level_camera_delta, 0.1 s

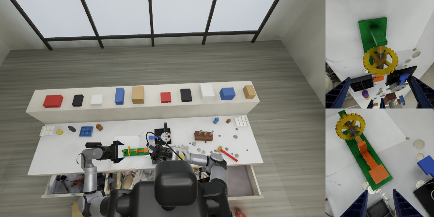R -101 1208 303, -63 71 32, 44 0 90, 39. L -310 1192 293, 43 86 27, -9 -26 96, 94. Camera 1317, 0 87 49, 100 0 0

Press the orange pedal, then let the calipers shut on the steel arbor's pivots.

done
